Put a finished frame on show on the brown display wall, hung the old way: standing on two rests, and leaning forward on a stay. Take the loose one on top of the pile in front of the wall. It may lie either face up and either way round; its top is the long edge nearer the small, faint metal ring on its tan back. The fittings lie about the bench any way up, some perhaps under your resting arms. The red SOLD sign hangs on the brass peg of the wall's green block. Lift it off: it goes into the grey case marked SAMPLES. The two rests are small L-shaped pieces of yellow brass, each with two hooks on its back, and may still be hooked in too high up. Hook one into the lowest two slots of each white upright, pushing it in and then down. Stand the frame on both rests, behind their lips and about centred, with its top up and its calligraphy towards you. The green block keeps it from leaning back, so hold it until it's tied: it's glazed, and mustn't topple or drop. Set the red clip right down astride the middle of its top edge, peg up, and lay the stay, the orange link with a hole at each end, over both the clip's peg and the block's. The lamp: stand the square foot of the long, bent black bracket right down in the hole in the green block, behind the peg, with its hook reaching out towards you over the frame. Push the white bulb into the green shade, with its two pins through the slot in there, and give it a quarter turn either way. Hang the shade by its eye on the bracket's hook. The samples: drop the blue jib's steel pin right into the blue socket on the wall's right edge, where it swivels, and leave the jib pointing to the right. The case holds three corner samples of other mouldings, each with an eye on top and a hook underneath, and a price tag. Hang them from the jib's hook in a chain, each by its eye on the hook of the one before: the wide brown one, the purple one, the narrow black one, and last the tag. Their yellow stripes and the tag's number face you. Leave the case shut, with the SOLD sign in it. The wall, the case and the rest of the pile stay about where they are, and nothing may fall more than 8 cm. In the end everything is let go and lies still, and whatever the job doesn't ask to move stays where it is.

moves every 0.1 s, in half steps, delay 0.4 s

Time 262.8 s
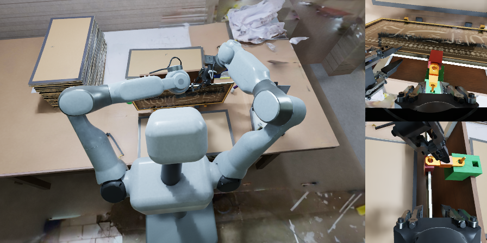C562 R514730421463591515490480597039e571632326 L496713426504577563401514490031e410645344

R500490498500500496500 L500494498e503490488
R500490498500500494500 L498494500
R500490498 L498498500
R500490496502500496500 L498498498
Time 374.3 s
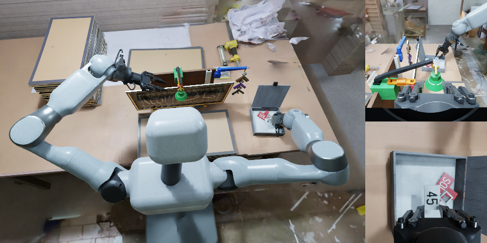C562 R636794403509589546497454589031e617668295 L481702404588547510509505400041e367664323

R481488513512498501490
R475486520516496503490
R473488520518494503490
R475490516516496503490
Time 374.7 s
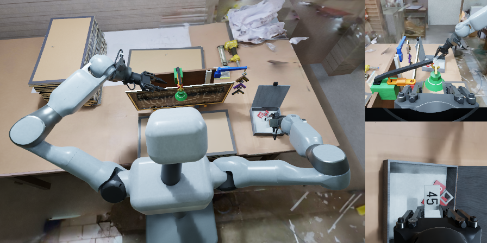C562 R631792406507583555495445583031e617669292 L481702404588547510509505400041e367664323

R481492513512496503490
R481492515514496501490
R477490518516496501490
R471492516516496505490
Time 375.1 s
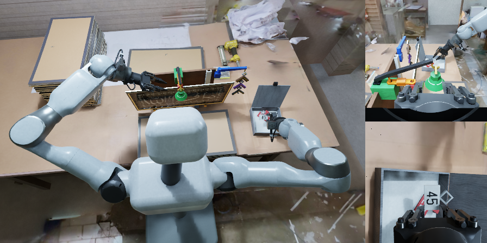C562 R626791409504577564494436577031e617670290 L481702404588547510509505400041e367664323

R473490520516496505490
R479492516512496501490
R479492516514496501490
R477490518516496503490
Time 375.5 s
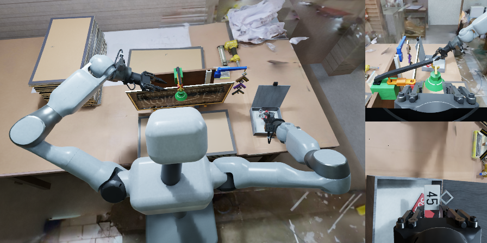C562 R622789412501570572493428570031e618671289 L481702404588547510509505400041e367664323

R473494518516496505490
R473490520516494503490
R479494516512496503490
R479492518514496503490
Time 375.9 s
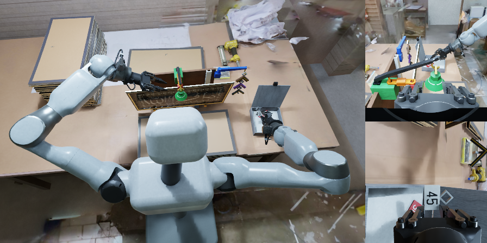C562 R618788415498562579492422562031e619673289 L481702404588547510509505400041e367664323

R475490520516496503490
R476492522516496503490
R476492522516496503490
R479494518514496503490
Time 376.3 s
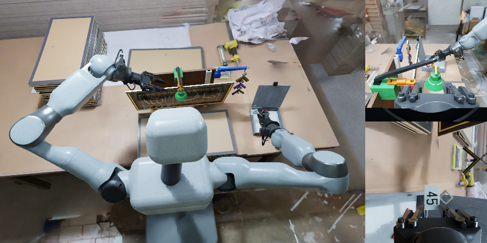C562 R613787419494553584492416553031e620676291 L481702404588547510509505400041e367664323

R479494518514496503490
R480492522514496503490
R478492524516496503490
R478492524516496503490
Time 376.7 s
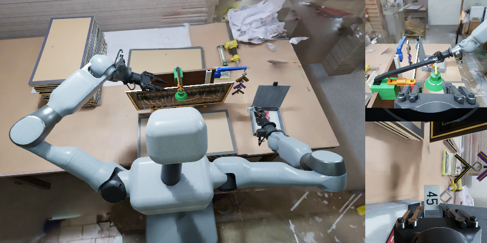C562 R608785422491544589492410543031e622681293 L481702404588547510509505400041e367664323

R477496520514496503490
R480492522514498503490
R478492522514498505490
R476492524516496505490
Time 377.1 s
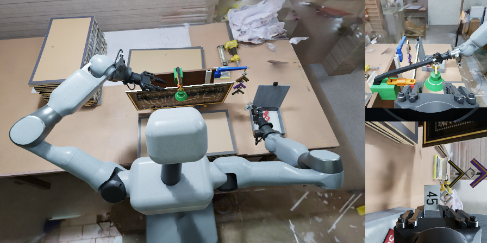C562 R604784426488534593493406533031e624686296 L481702404588547510509505400041e367664323

R480494522514496503490
R481496519512496503490
R485494517510498501490
R487496519508498501490
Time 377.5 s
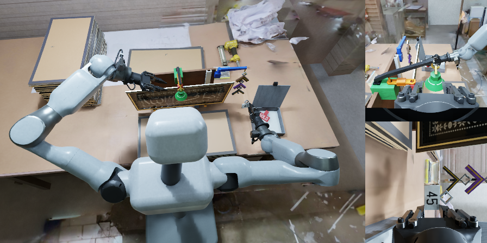C562 R599783430485524596495403524031e626692299 L481702404588547510509505400041e367664323

R489494519506498502490
R491494519
R492490521506500500490
R494490521506500502490
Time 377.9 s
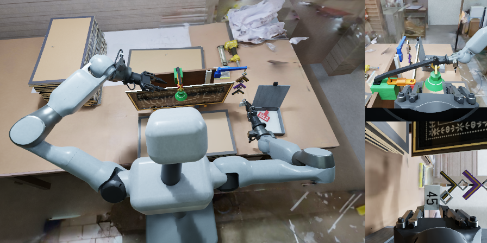C562 R596783433483517597496401516031e627697302 L481702404588547510509505400041e367664323

R493490517506498502490
R495490516
R495490516
R495490514504500500490
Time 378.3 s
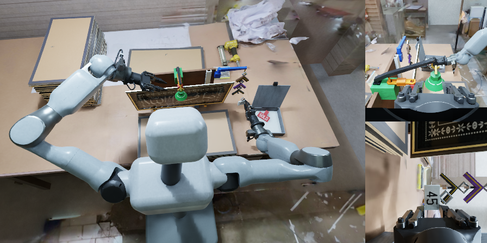C562 R594783436483515597496401515031e627700304 L481702404588547510509505400041e367664323

R495490514506500502490
R495490514
R495492514
R495490514
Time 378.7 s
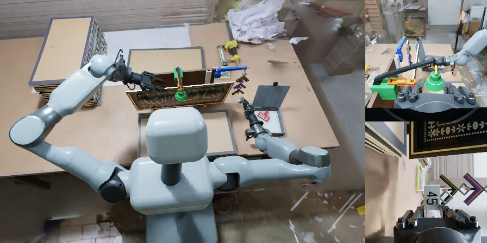C562 R593783438482513597497401513031e627702305 L481702404588547510509505400041e367664323

R495490514506500500490
R497490514
R495492514
R497490514504498500490
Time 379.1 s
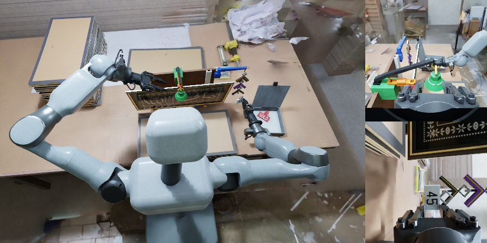C562 R592783439482512598498401512031e627704307 L481702404588547510509505400041e367664323

R497488512
R501490508
R500490506
R500490506
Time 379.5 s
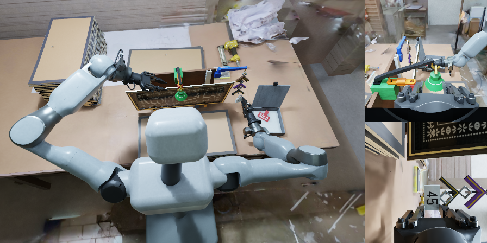C562 R591783441481510598497401510031e627706308 L481702404588547510509505400041e367664323

R502490506
R500490506
R500492504
R500494502
hold
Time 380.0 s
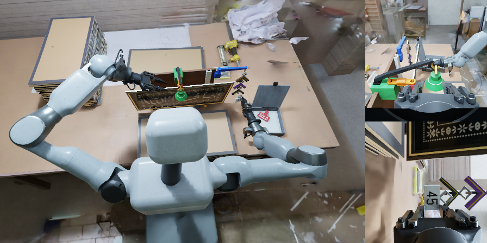C562 R591783442481510598497400509031e627706308 L481702404588547510509505400041e367664323

hold
hold
hold
R496500504502502500490
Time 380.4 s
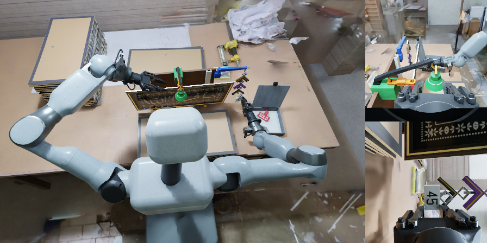C562 R591782442481509598497400509031e627707308 L481702404588547510509505400041e367664323

R495500508502504498490
R489502509502506498490
R488502507
R488504507
R495502510
R499504510
R499504508
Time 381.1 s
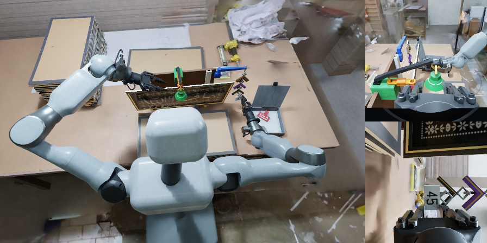C562 R591782444484508598496400507031e627708309 L481702404588547510509505400041e367664323

R499506508
R499506510
R499506510
R497506508
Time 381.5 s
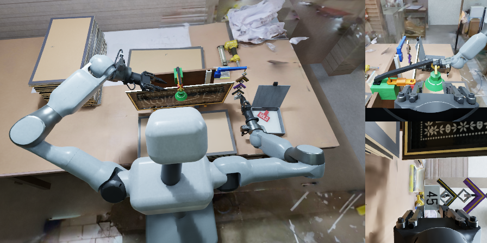C562 R589782445484507599496400507031e627709310 L481702404588547510509505400041e367664323

R496508506
R498508506
R498510506
R498508504
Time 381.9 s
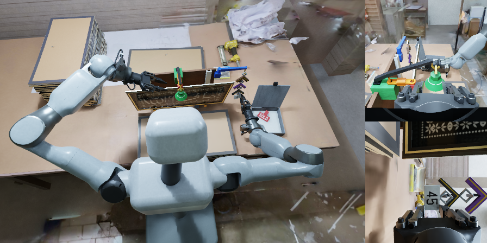C562 R590782447484507599496400507031e627711311 L481702404588547510509505400041e367664323

R498506502
R498504500
R498504500
hold
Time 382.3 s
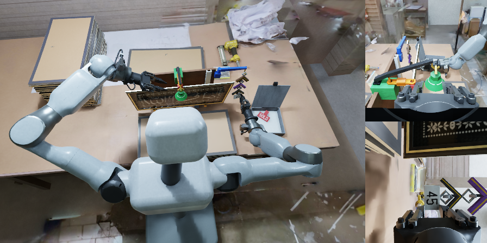C562 R589783448484507599496400507031e627712311 L481702404588547510509505400041e367664323

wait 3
R500504500500500500514
R500508500500500500511
R503506488498500500509
R506500475
R508498469
R510498467
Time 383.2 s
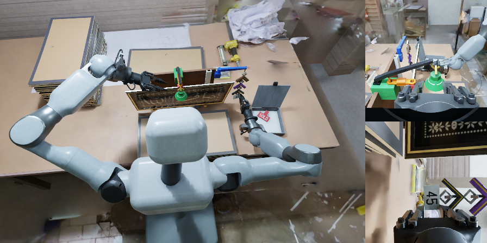C562 R589784449484507598496400507036e627712312 L481702404588547510509505400041e367664323

R508498467
R510498467496502500500
R508500471
R518468473482504499500
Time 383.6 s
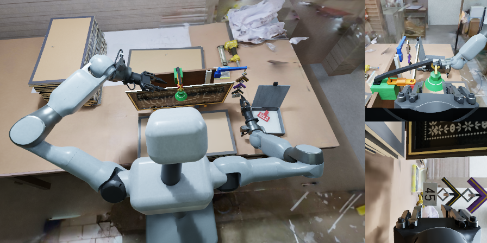C562 R590784445484508598496400507041e627710310 L481702404588547510509505400041e367664323

R528440472468508498500
R534400477470510496500
R534398477468508496500
R521430486484504495500
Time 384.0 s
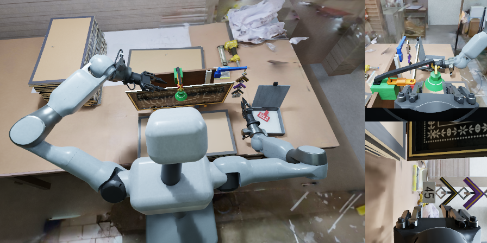C562 R591784439485513598497401512041e627703306 L481702404588547510509505400041e367664323

R512458499e492486473
Re501506492
hold
hold
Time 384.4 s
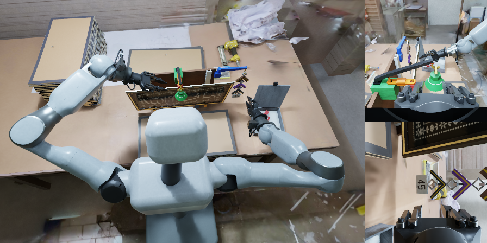C562 R596771433491536593497407536041e624685292 L481702404588547510509505400041e367664323

hold
hold
hold
hold
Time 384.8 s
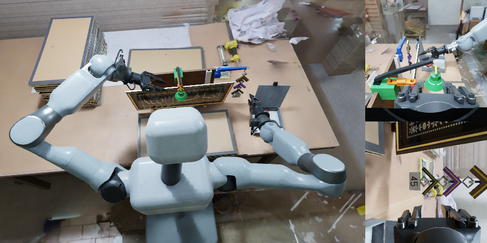C562 R597768433491536593496407536041e623684289 L481702404588547510509505400041e367664323

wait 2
R513466511486502499460
R524432520472504498460
R535388533476506496471
R537388535478506496491
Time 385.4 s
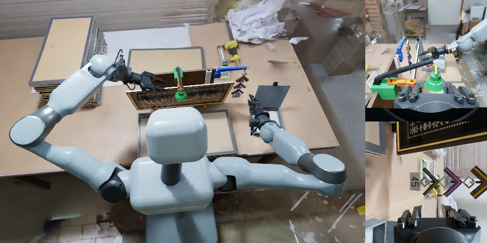C562 R597768433491536593496407536041e623683289 L481702404588547510509505400041e367664323

R529422534486502497500
R523456532492502497500
R518486525490502499500
R516484527492500501500
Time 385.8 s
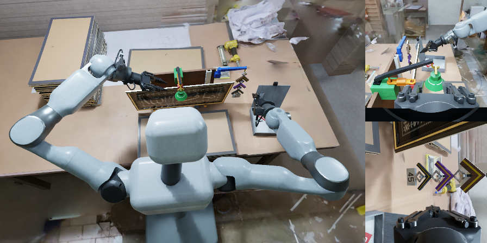C562 R601759435494555583497417555000e622681286 L481702404588547510509505400041e367664323

R518484527492500501500e512534529
R514486521494502498500e512530525
R512490523496502500500
R514500523494500500500
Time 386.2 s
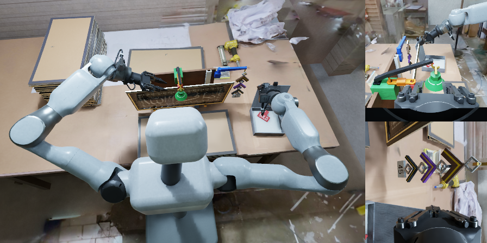C562 R606751440496563578497422563000e623684290 L481702404588547510509505400041e367664323

R518504527494500500500
R518504527494502500500
R518504527494502500500
R512502523496500500500
